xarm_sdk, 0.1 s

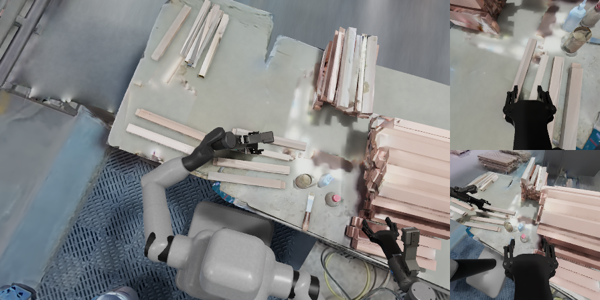R 259 -442 330, 75 30 -59, 35 -94 -3, 72. L 483 -13 99, 32 -55 -77, -93 -35 -13, 55. Camera 125 50 1447, 21 5 -98, 26 -97 0
right.set_servo_cartesian([259.2, -442.1, 329.7, -177.4, -53.5, 18.6])
right.set_gripper_position(850)
left.set_servo_cartesian([482.8, -12.8, 98.6, -170.4, -38.3, -75.2])
left.set_gripper_position(641)

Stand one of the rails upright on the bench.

left.set_servo_cartesian([471.9, -35.9, 86.5, -175.0, -26.1, -82.3])
left.set_gripper_position(636)
